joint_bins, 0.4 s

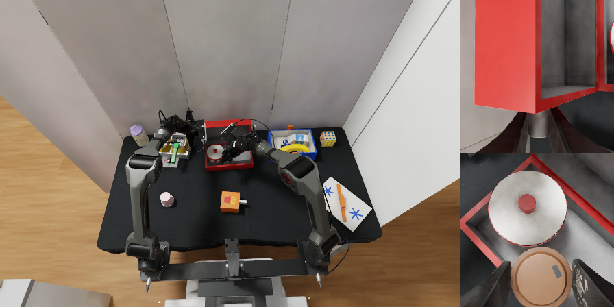R joints 34 124 -92 9 33 -21, 431 13 98, 34 37 -86, 75 -67 1, 45. L joints -10 129 -102 -27 37 101, 551 151 124, 49 -36 -80, -86 -5 -50, 16. Camera -199 -4 1042, 55 1 -83, -3 -100 -3

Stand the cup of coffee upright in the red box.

127 136 133 133 116 122 109 128 128 128 128 128 128 0
